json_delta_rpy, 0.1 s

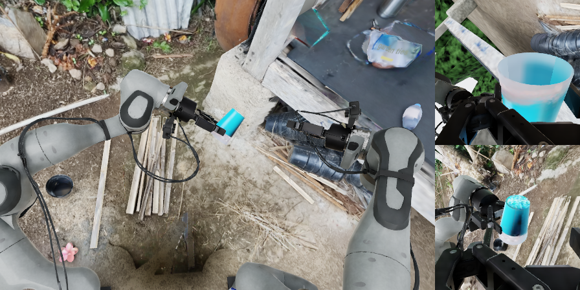R 441 -357 558, 51 78 -35, 35 -56 -75, 85. L 486 -168 453, -36 -89 -29, 72 -7 -69, 71. Camera 5 11 1241, 47 -17 -87, -8 -98 15

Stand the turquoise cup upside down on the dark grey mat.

{"right": {"position": {"x": 3.0, "y": 8.7, "z": -2.3}, "rotation": {"roll": 0.2, "pitch": -0.3, "yaw": 0.5}, "grip": 0.96}, "left": {"position": {"x": -5.6, "y": -14.9, "z": 9.5}, "rotation": {"roll": -1.8, "pitch": 0.3, "yaw": -0.2}, "grip": 0.36}}
